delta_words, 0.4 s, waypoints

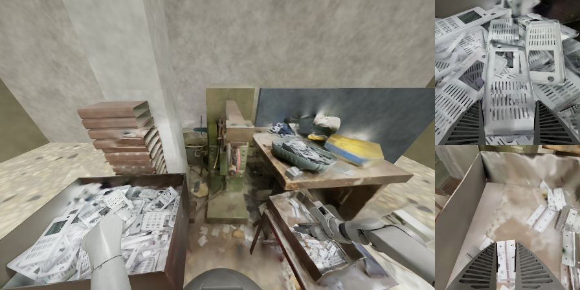R 451 751 373, -23 85 48, 92 3 39, 32. L -524 706 345, -54 79 29, 43 -4 90, 95. Base. Camera 1405, 0 50 86, 100 0 0

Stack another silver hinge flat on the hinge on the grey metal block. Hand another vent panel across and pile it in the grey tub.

R right 9 up 83 away 4 tipaway 0 close 13 L right 14 up 70 away 9 tipaway 2 cw 7 tipleft 1 close 18 B500500500
